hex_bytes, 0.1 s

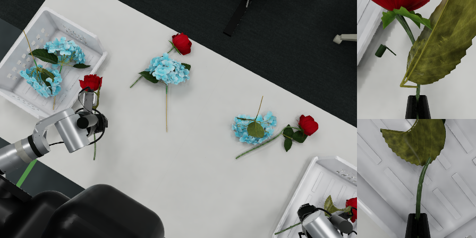R 454 1175 -128, 19 98 8, 34 0 -94, 4. L -313 1154 224, 1 95 30, 100 0 -2, 4. Camera 1244, 0 98 20, 100 0 0

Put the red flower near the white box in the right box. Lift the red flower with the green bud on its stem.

7EB7FE854800800800FFF800800800800800800FFF
